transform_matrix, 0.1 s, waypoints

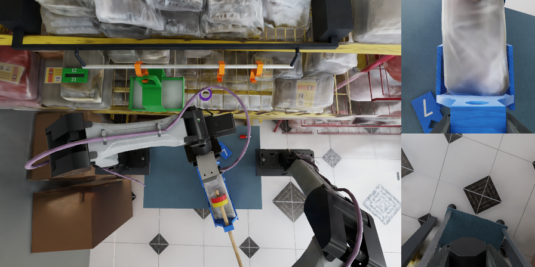R -372 -137 107, -26 -9 -96, -32 95 0, 22. L -11 -15 109, -49 -17 -85, -34 94 0, 32. Camera 0 -4 775, 13 2 -99, 1 -100 -2
right matrix: -0.909 -0.323 -0.264 -0.372 -0.310 0.946 -0.090 -0.137 0.279 0.000 -0.960 0.107; gripper: 0.022
left matrix: -0.802 -0.337 -0.494 -0.011 -0.288 0.942 -0.174 -0.015 0.523 0.003 -0.852 0.109; gripper: 0.032

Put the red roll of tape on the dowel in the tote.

right matrix: -0.907 -0.331 -0.260 -0.346 -0.318 0.944 -0.092 -0.130 0.275 -0.001 -0.961 0.102; gripper: 0.020
left matrix: -0.803 -0.325 -0.499 -0.011 -0.282 0.946 -0.161 -0.015 0.525 0.011 -0.851 0.109; gripper: 0.000
